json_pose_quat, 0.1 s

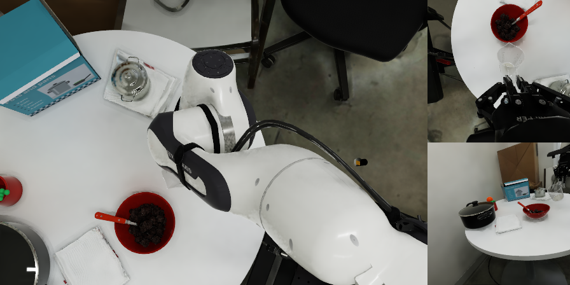R 504 -262 159, 5 29 -96, 99 -17 0, 22. Camera 395 -144 1106, 7 -15 -99, -93 -38 0
{"arm": {"position": [0.504, -0.262, 0.159], "rotation": [0.096, -0.757, -0.636, -0.114], "gripper": 0.022}}

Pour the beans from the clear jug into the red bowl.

{"arm": {"position": [0.510, -0.279, 0.121], "rotation": [0.171, -0.739, -0.620, -0.201], "gripper": 0.001}}
